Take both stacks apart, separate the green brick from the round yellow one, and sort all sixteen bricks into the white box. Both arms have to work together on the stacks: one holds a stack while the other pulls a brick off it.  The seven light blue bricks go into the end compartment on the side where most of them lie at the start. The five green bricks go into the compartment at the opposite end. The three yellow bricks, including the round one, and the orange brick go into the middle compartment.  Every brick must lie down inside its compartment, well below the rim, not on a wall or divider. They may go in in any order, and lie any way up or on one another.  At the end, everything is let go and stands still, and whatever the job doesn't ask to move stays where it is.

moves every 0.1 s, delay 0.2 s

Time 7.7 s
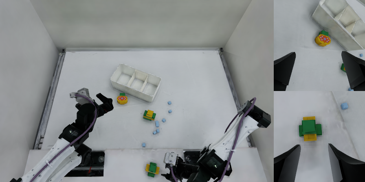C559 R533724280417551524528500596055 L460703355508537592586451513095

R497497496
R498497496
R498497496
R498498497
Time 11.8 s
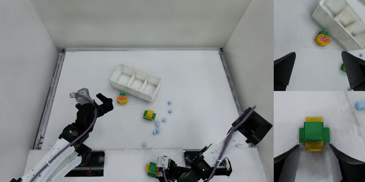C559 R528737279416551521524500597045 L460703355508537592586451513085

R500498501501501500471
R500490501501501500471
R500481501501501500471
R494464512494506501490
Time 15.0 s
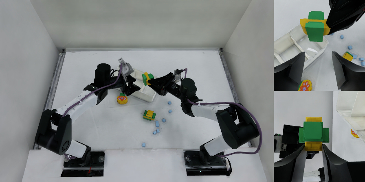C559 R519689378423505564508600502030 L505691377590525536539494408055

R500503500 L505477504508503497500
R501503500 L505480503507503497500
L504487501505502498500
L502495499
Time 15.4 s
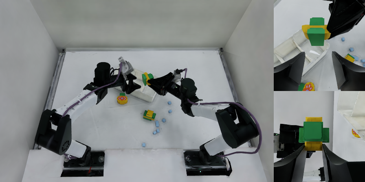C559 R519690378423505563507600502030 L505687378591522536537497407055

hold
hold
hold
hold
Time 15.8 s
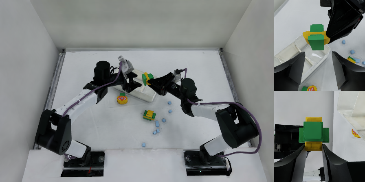C559 R519690378423505563507600502030 L506685379592520535536500407055

L506504504499500499500
L513508509498501498500
L519512512498501497500
L522515513497500498500
L515510509498499498500
L508501508499497498500
L501496508500496498500
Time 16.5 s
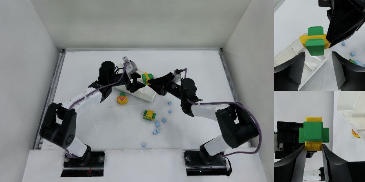C559 R519690378423505563507600502030 L512689380593520532532498405055

L499497508500496499500
L498499507499496499500
L498500506499497500500
L498501505499497500500
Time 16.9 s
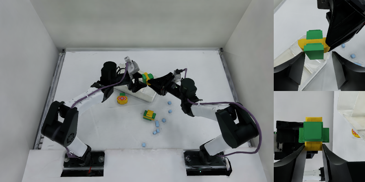C559 R519690378423505563507600502030 L513689381593518532532499405055

L499501504
L499503503
L499503502
L499502501
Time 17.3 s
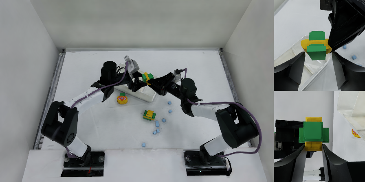C559 R519690378423505563507600502030 L513688382592518534535499406055

hold
hold
hold
L500501498500500500460
L499502498500500500460
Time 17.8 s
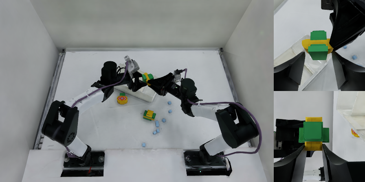C559 R519690378423505563508600501030 L513689382592518534535498406055

L499502498500500500460
L498502499500500500470
L498502499500496500470
L497502498499492500470
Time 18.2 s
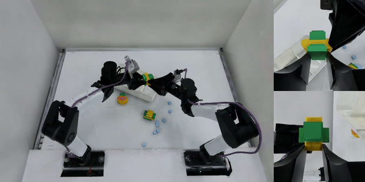C559 R519690378423505564508600501030 L513689382592518534535497406031

L496502498499487500490
L494502497499484500490
L489502495499484500490
L485503494499486500490
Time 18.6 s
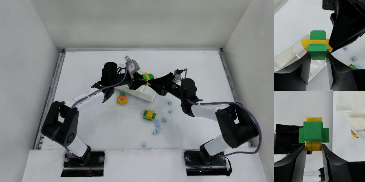C559 R519690378423505564508600501030 L514689382591518538539497408031

L479501492499490499490
L474500490499493500490
R501499503 L478500491499495500490
R501499502 L484501493
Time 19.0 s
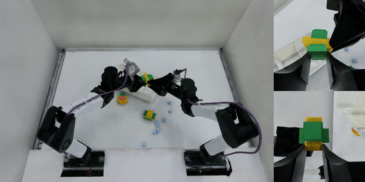C559 R519690377422505562508600501030 L511689380586518548550496413031

L492507493
L494513493496500502490
L495514493496500502490
L495511494497500501490
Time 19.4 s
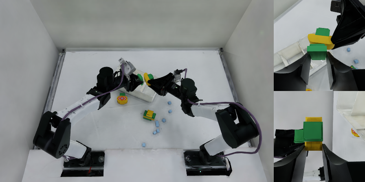C559 R519690378423505563508600501030 L508686380585516551551498414031

L497505496
L498499498
L500496499
L501497499
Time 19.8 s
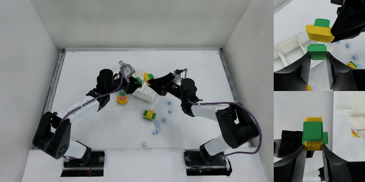C559 R519690378423505563508600501030 L506690378584519550552495415031

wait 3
R509499499 L493497496
R518499499 L485495492
R526498497 L474499505501502505490
R530499496 L467505519502504510490
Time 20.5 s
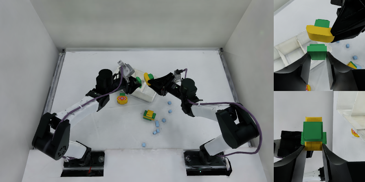C559 R520690378423505564508600501030 L505689378584519551552496415031

R518501494 L472519542503507522490
R507503494499496499490 L480526559505510531490
R499505494499496499490 L489529560506514540490
R497506495499496499490 L489534553506516546490
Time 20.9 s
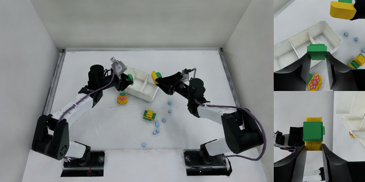C559 R529688379425504566507600502030 L495690386582525552553502415031

R498505496 L487535540505519550490
R498504497 L483535535504521552490
R498504498 L482537528502525552490
R499504499 L483538523499528551490
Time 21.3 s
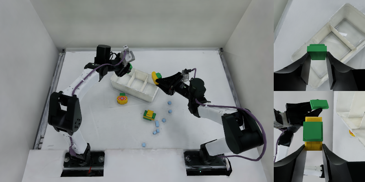C559 R529688378424504565507600502030 L493694406573551545537526411031

R499504500 L483542513496528545490
R500504501 L483545505494526538490
R500503501 L485548492492519527490
R500503501 L489546487493513518490
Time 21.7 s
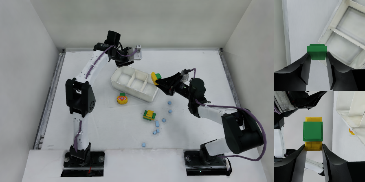C559 R529688377423504564507600502030 L490700420555576535503540408031

L494541486495508511490
L498540489496505507490
L501536494499504504490
L504529499502503502490
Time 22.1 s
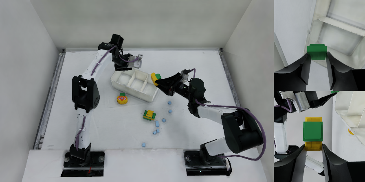C559 R528689377423505563508600501030 L486715417544587522487531406031

L505527502503503501490
L505524502504503501490
L505520503504503501490
L505521502503503501490
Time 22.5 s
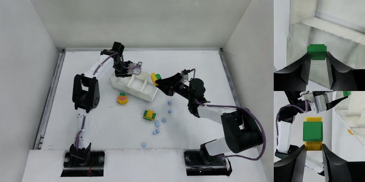C559 R528689377423505563508600501030 L486726416544587521486530406031

L505512502503503501490
L505507501502503501490
L504504499501502502490
L503504498500502502490
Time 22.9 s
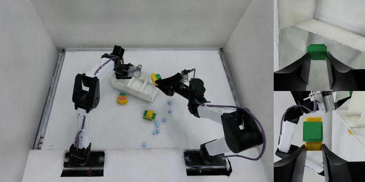C559 R528689377423505563508600501030 L486730417544587523486532407031

L503504496499502502490
L503505495499502502490
L502505495499502502490
L501505496499502502490
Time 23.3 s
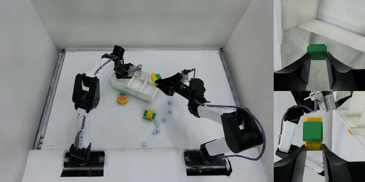C559 R528689377423505563507600501030 L487730418544586524486534407031

L499504497
L498503498
L498503498
L499503498
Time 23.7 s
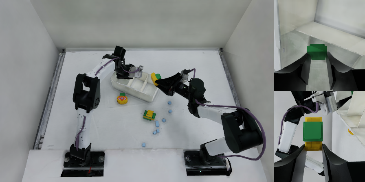C559 R528689377423505563507600502030 L488730417544587524483534407031

L499503498
L499502498
L499502499
hold
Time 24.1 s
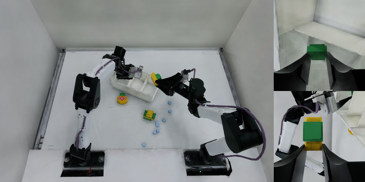C559 R528689377423505563507600502030 L487730417543587523483533407031

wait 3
R497502499504502496490 L500501500499500500514
R493505497508504491490 L500501500499500500510
R487509494515506484490 L500491501499500500510
R482511490520508479490 L500480502
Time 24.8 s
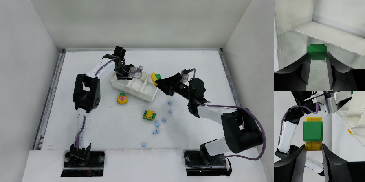C559 R528690377424505565510599503030 L487731416543587522483532407040

R480513489526510472490 L501455503
R480515491530513467490 L502430506503500499500
R481518493531515462490 L502415502501496498500
R483520495532517459490 L500412493497492498500
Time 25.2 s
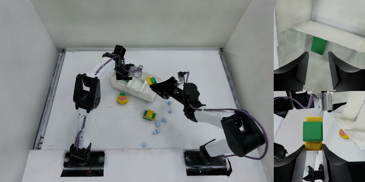C559 R520694372427507568530593523030 L487723417543588521483531407040

R487520497531518457490 L499442474487479497500
R489521499531519455490 L498472458478467496500
R490522501530519454490 L498497445471458496500
R488519502529519453490 L499494444472452495500
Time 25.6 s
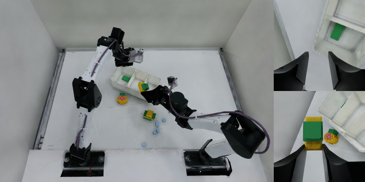C559 R511700366436509577562565544030 L488701417544586526496531405040

R486508504530518455490 L500478450478448493500
R484498504530517457490 L500468454483446492500
R486496504527516461490 L500467457485445492500
R490496503524515464490 L502471458486445492500
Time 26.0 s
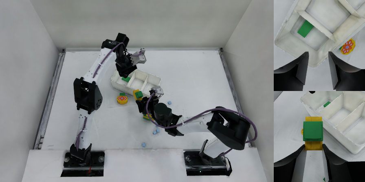C559 R506710363448515584585524548030 L488706402536592516532504405040

R493495503519514470490 L504475461486444492500
R494494502516512474490 L505477462487444492500
R497490502511509484490 L505476464489443491500
R499489502507506491490 L505474465491443491500
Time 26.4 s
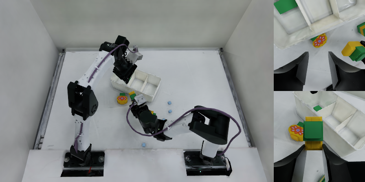C559 R501714363463512592590479539030 L488701387529594515577486437040

R500489502504504496490 L506471466492443491500
R498490502503503499490 L508469469494443491500
R496490501 L511474472494444491500
R495491500 L511481472494446492500
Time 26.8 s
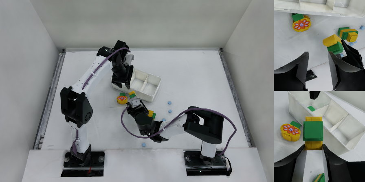C559 R502714363468510594589469534030 L489697374525595517596478485040

R494493500 L512496482497460494500
R496497499 L511507491500473496500
R498500499 L508507501503484497500
L506500508505491497500
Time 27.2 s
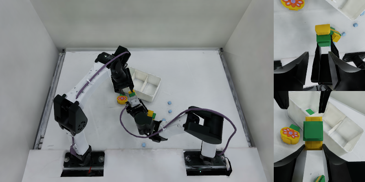C559 R501711363469508595590469532030 L492697364521596517594475525040

L504491510507494497500
L503488509507496497500
L502489507506497498500
L501489506506498498500
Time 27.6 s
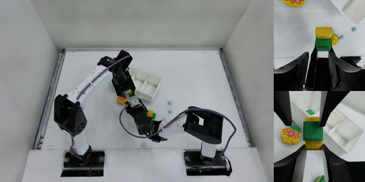C559 R501711363469508595590469532030 L493699365520596518592475531040

L501489505506498498500
L501490503505499498500
L500494501
hold
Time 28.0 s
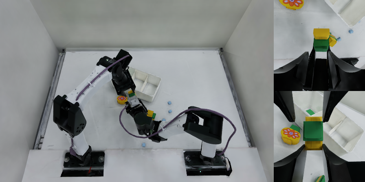C559 R501711363469508595590469532030 L493698366521595522591473532040

L500504499
L500505499
L500504499
L500503499
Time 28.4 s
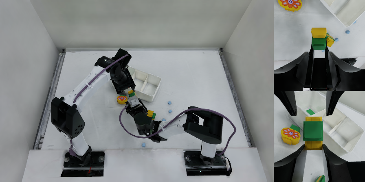C559 R501711363469508595590469532030 L493696366522594525590471531040

L500503499
L500503499
L500503500
L501502500
L501502500
L504511501500501500514
L508520503501502500514
L511528503501502500511
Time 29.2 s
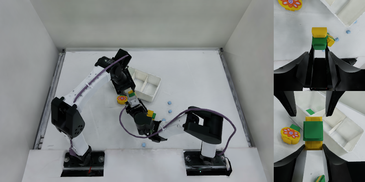C559 R501711363469508595589469532030 L493696366522594525590471531042

L513528505
L510518507503500499500
L507509508504499499500
L503502508503499499500
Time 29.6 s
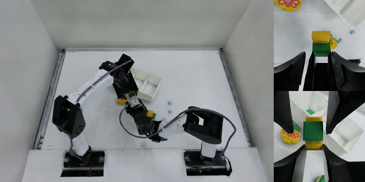C559 R501711363469508595589469532030 L496704365522595523592472529054

L502499507503499499500
L501499505
L500500504
L500500503
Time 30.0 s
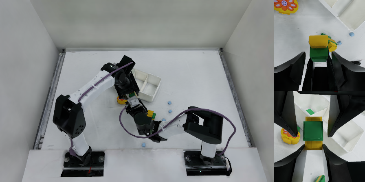C559 R501711363469508595589469532030 L497706366522594524591471529054

hold
hold
hold
hold
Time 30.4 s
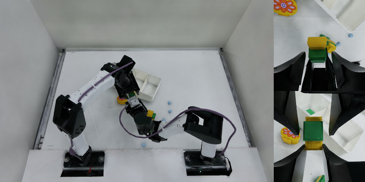C559 R501711363469508595589469532030 L497706367523594526591470529054

L499501499499500500460
L499501499500500500460
L499501499500500500460
L499501500500500500470
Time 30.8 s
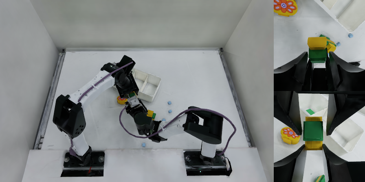C559 R501711363469508595589469532030 L497706367522594526591470529038

L499499499501501497470
L499498499503503493470
R500498500 L499497498505505490490
R499495500 L500494497506507487490
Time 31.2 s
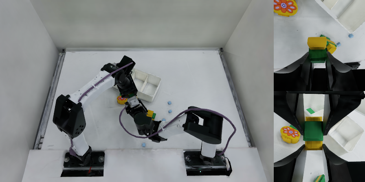C559 R501712363469510594589467533030 L497707367523594526591469529031

R500494501501500503490 L500488496507508488490
R501494502501501503490 L500484494506509490490
R501494502501501503490 L498477493505507493490
R502495502 L496471491504506495490
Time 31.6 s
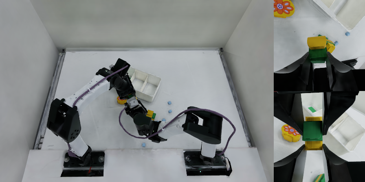C559 R500713363467510594588467534030 L496707366532590529588460526031

R503498502 L497475491502505496490
R504501501 L498479492501504497490
R504503501 L499483493501504497490
R503503500 L501483496502504497490
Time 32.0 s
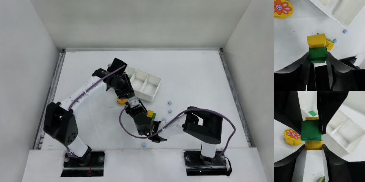C559 R500711363467507594590471533030 L495704365535588531588457522031

R502503500 L502483499503503497490
R502502500 L502483499503503497490
L502483500503502496490
L502485502503502497490
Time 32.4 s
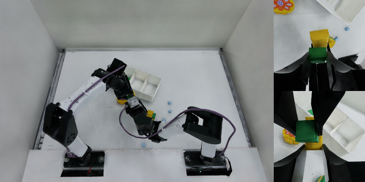C559 R500711363468508594589469533030 L494703364536589529588458521031

L502491502502501498490
L502497501
L501502500
L501503500
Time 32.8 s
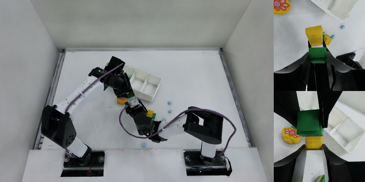C559 R500711363468508594589469533030 L495699364539587531587454519031

L501503500
L501503500
L500503500
L500503500
L500502501
L500502500
L500502501
L500502501
R506502494499500499490 L496494499
R512503488499499497490 L493486497
R532499492496497488490 L477475491
R550494500493495480490 L461466487
R559490510489491473490 L456465475
R563493518485489467490 L461464464
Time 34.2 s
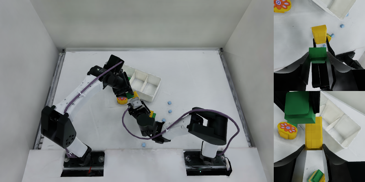C559 R506711361468512594587465534030 L492696364538587530587455520031

R544505525479486462490 L485472461501504499490
R525517527473482458490 L504480466499504499490
R495517536468480461490 L509491478498503500490
R479514541466479465490 L509496487
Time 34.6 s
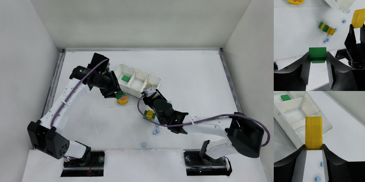C559 R526702370470527591578452540030 L482686357538586533587454521031

R466516546463480469490 L502498495
R460519546460481472490 L500498498
R461520541460483477490 L500497499
R467522535461486481490 L500497499
